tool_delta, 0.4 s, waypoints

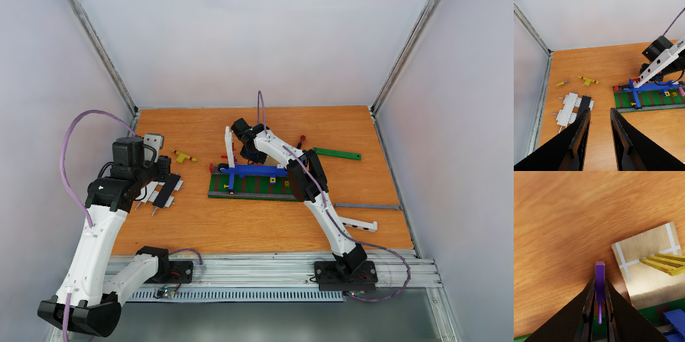R -2 929 630, 7 95 31, 92 6 -40, 9. L -278 662 438, 10 65 76, 99 0 -13, 27. Camera 944, 0 85 52, 100 0 0

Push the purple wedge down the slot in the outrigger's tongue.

R509502472500501501491 L501500500499499500521
